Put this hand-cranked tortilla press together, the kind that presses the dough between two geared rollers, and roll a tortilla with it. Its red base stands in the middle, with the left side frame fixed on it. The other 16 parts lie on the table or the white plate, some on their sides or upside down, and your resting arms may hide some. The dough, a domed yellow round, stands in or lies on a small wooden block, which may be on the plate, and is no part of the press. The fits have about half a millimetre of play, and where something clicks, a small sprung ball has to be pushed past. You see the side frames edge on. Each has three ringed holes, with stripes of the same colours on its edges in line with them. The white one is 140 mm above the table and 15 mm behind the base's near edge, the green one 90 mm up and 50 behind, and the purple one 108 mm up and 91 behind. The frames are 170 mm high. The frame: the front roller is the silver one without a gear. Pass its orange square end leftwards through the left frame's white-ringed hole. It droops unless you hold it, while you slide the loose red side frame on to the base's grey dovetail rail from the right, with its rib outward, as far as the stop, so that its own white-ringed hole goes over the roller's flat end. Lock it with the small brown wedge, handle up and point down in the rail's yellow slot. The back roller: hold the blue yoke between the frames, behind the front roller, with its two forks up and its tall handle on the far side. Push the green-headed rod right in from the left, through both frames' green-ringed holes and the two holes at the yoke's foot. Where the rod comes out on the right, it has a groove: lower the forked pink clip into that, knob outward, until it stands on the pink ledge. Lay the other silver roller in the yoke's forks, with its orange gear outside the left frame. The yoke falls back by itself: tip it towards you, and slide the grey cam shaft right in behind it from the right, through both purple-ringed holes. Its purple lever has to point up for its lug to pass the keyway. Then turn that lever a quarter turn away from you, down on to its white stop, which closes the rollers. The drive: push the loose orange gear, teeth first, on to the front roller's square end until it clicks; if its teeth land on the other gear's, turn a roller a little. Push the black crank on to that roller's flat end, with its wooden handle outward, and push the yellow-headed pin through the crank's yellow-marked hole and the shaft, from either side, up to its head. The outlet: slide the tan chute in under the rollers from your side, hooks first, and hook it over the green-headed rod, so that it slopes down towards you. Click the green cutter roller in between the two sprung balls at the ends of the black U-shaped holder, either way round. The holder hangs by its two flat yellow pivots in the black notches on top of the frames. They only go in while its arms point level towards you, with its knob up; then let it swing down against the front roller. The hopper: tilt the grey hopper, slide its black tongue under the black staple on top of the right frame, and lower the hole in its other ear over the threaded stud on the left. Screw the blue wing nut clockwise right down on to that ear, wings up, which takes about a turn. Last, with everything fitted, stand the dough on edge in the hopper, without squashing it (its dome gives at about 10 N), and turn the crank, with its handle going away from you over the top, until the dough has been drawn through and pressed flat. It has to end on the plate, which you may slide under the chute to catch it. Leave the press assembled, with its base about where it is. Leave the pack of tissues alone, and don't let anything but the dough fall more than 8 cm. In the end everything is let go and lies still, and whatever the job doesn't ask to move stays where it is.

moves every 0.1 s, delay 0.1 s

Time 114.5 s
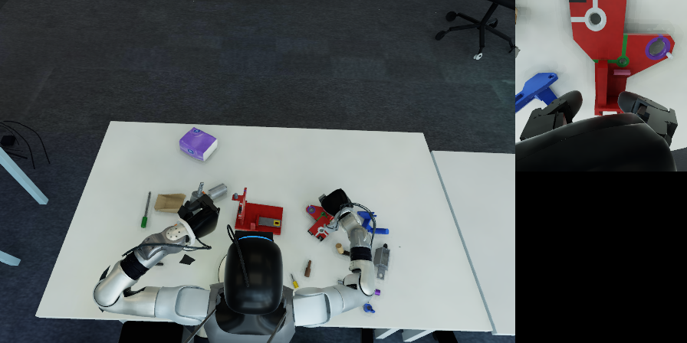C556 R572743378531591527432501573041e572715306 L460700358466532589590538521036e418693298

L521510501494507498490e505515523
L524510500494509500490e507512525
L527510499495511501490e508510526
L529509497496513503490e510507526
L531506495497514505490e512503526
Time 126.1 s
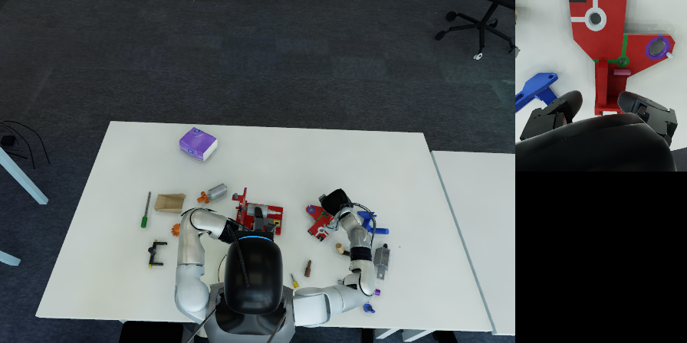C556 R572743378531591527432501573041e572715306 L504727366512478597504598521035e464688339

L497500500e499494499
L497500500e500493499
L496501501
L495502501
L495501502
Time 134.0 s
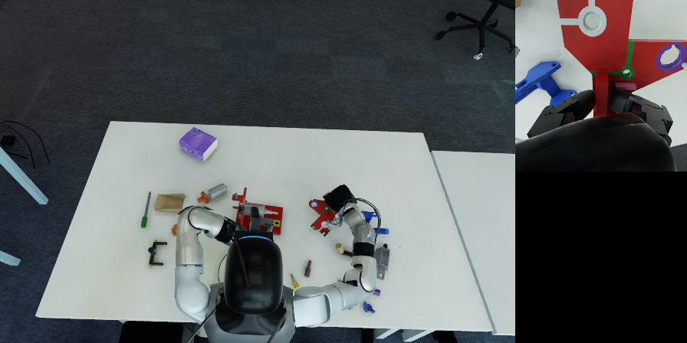C556 R575739379532591526432502574011e572713308 L501727366513477597506597522035e463685338

R500498501
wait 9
R497502498498502507493
R494503496496505514493
R492503494495508519493
R491506493494508521493
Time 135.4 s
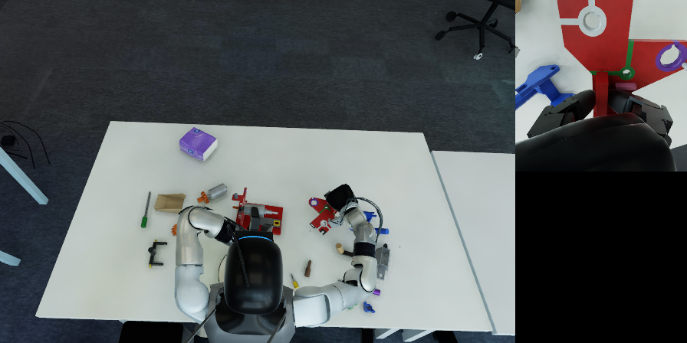C556 R574739378522595523436496577011e572713308 L501727366513477597506597522035e463685338

R492506492494508521493
R491505492494508522493
R491505492494508521493
R490504492494508522493
R489503492494508522493
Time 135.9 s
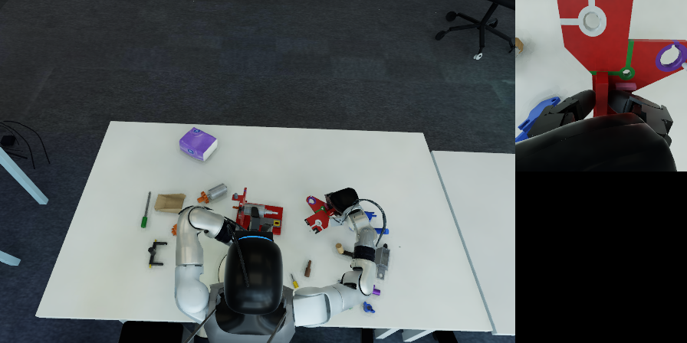C556 R571741375491599513452484586011e571717306 L501727366513477597506597522035e463685338

R488502492494508522493
R486501492494507521493
R484500492495506521493
R482499492495506521493
R481499492494506521493
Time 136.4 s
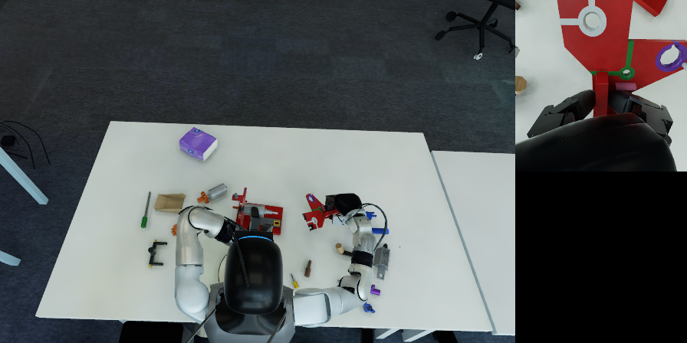C556 R566742372465593509467479592011e570720304 L501727366513477597506597522035e463685338

R479498492494506521493
R479498492494506521493
R477499492494506521493
R477498493494506521493
R476500493494506520493
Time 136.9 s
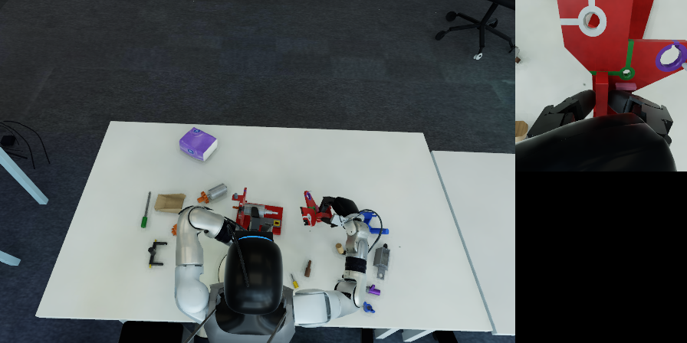C556 R558741369438578507485479597011e567726301 L501727366513477597506597522035e463685338

R477501493494506520493
R477505492493505520493
R478506492493505520493
R479509491493505520493
R479511491493505520493
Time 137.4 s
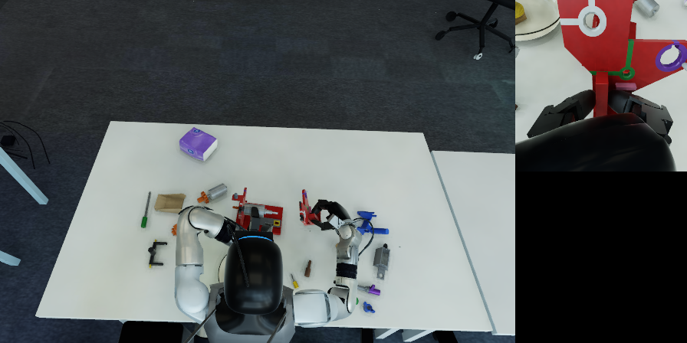C556 R550742367418556510502486599011e562731299 L501727366513477597506597522035e463685338

R481512492494504519493
R484511494495503516493
R487510495496502513493
R490508495496501508493
R490508496496500507493
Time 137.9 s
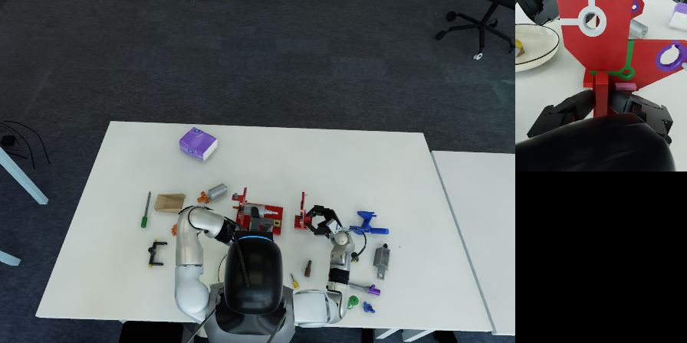C556 R546746365408537513512494599011e558735297 L501727366513477597506597522035e463685338

R489507496496500507493
R486507496497500509493
R486507496496501509493
R487506496497501508493
R490505496497499504493
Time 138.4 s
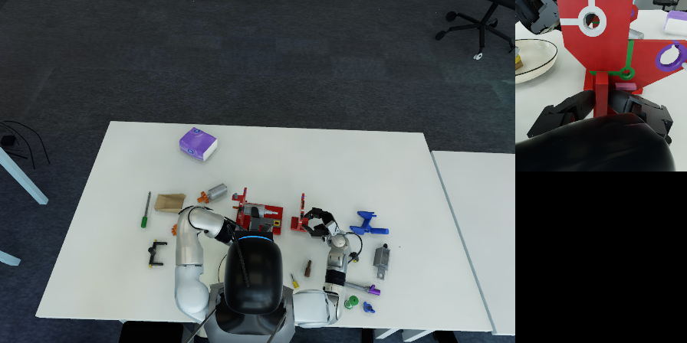C556 R544748365405527516517501599011e555737296 L501727366513477597506597522035e463685338

R491503497
R492501497
R492501497500497500493
R492501497500497500493
R492501497501497500493
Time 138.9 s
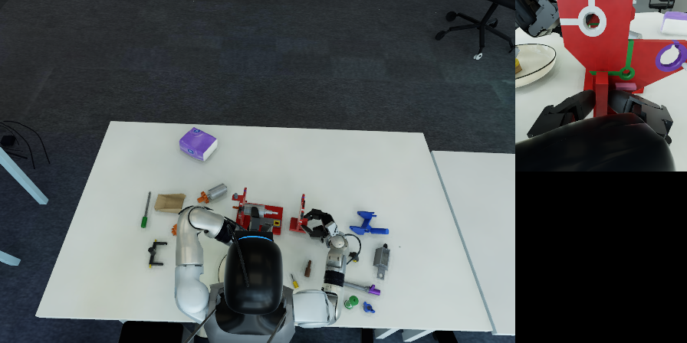C556 R543749365405526517518502598011e555737296 L501727366513477597506597522035e463685338

R492501497501497500493
R492501497501497500493
R492501497500497500493
R492501496500497500493
R493501497500497500493
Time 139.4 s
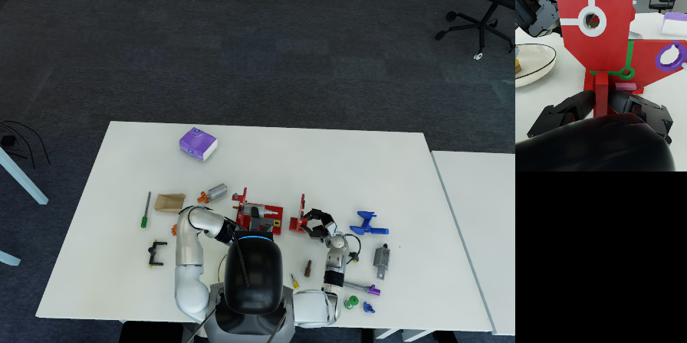C556 R543748365405526517518502598011e554737296 L501727366513477597506597522035e463685338

R493502497
R493502497
R494502497
R494502497
R494502498
R494502498
R494502497
R494502497
R494501498
R493501498
R494501498
R494501498
R494501498
R494501498
R494501498
R495501498
R496500498
R497500499
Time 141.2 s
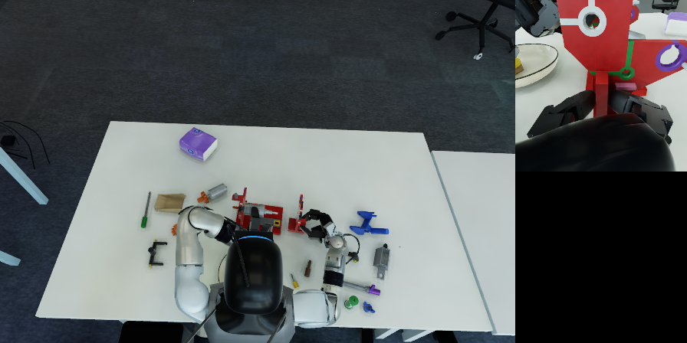C556 R542749365404526515516502599011e554737296 L501727366513477597506597522035e463685338

R498501499
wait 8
R497499500
R494499500501499500493
R492498500
R492498501502498500493
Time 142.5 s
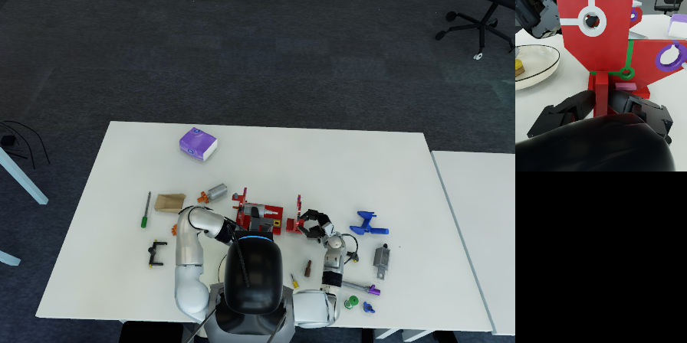C556 R540749364404524514514501599011e554738295 L501727366513477597506597522035e463685338

R492498501
R492498501502499500493
R494498501
R496498501
hold
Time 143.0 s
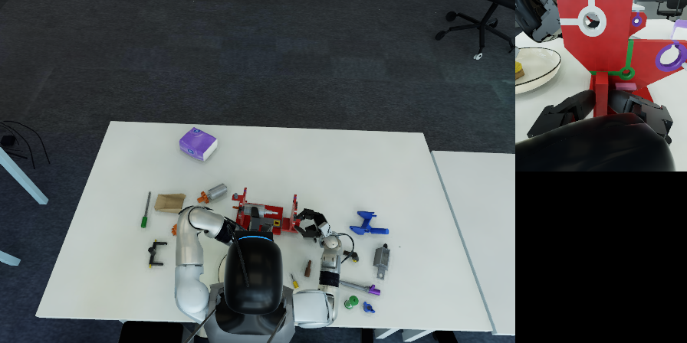C556 R537748364404523512513499599011e552738295 L501727366513477597506597522035e463685338

hold
hold
hold
hold
hold
hold
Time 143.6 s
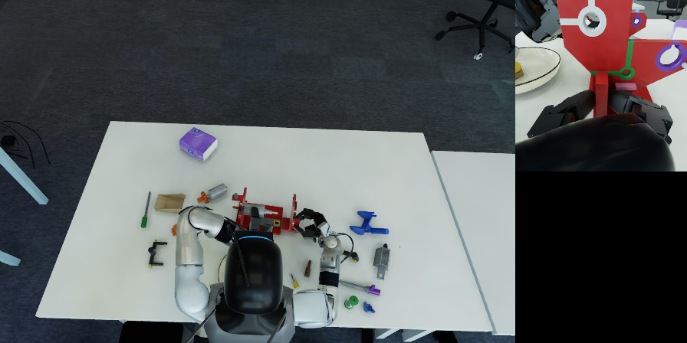C556 R536748365404524513513499599011e552738295 L501727366513477597506597522035e463685338

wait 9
R499500501
R498499501
R497499500
R496500500
R496501500
R496502500
R497501500
